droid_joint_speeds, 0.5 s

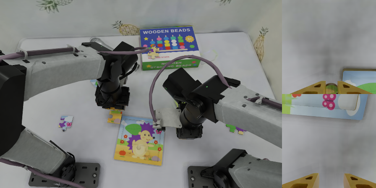R joints 39 66 35 -53 1 -51, 141 -118 56, 9 6 -99, 100 0 9, 23. L joints -33 89 52 -52 1 -28, 211 96 51, 1 -1 -100, -7 -100 1, 10. Camera -77 -8 635, 50 3 -87, 4 -100 -2

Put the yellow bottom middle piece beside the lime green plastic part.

[0.61, 0.23, 0.09, 0.13, -0.02, 0.60, 0.74, 0.42, 0.16, 0.10, 0.05, -0.02, 0.42, 0.96]
